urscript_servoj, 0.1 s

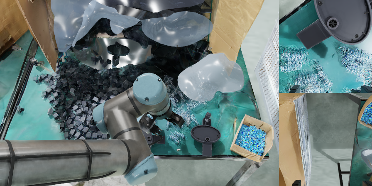R joints 44 -127 111 -96 -71 -41, 372 -542 411, 47 -1 -88, 2 100 0, 88. L joints 24 -65 106 -147 -79 -29, 434 -35 68, 29 -16 -94, 57 82 4, 88. Camera -1 -4 842, 56 7 -82, 4 -100 -5
servoj([0.7754, -2.2110, 1.9402, -1.6681, -1.2430, -0.7103]) # right
rq_move(0) # right
servoj([0.4197, -1.1312, 1.8466, -2.5580, -1.3717, -0.5038]) # left
rq_move(0) # left

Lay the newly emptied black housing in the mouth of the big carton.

servoj([0.5014, -1.2100, 1.9909, -2.6635, -1.5478, -0.1055]) # left
